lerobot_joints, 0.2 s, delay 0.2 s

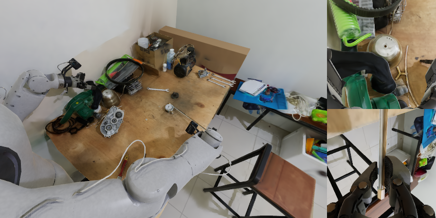R joints -14 -47 -8 -29 -84 -22 -12, 631 -509 77, 66 1 -75, 75 -8 65, 10. L joints 89 -85 -93 -126 77 -7 -63, 460 234 222, 81 -15 -56, -17 -99 1, 121. Camera 190 -482 770, 50 34 -79, 56 -83 0
{"right_j1.pos": -13.7, "right_j2.pos": -47.2, "right_j3.pos": -8.1, "right_j4.pos": -29.1, "right_j5.pos": -84.5, "right_j6.pos": -22.1, "right_j7.pos": -12.1, "right_grip.pos": 8, "left_j1.pos": 88.8, "left_j2.pos": -84.7, "left_j3.pos": -92.8, "left_j4.pos": -126.4, "left_j5.pos": 77.4, "left_j6.pos": -7.1, "left_j7.pos": -62.8, "left_grip.pos": 100}

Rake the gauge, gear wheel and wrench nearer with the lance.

{"right_j1.pos": -13.0, "right_j2.pos": -45.7, "right_j3.pos": -11.4, "right_j4.pos": -29.1, "right_j5.pos": -89.4, "right_j6.pos": -19.5, "right_j7.pos": -21.9, "right_grip.pos": 0, "left_j1.pos": 88.8, "left_j2.pos": -84.7, "left_j3.pos": -92.8, "left_j4.pos": -126.4, "left_j5.pos": 77.4, "left_j6.pos": -7.1, "left_j7.pos": -62.8, "left_grip.pos": 100}
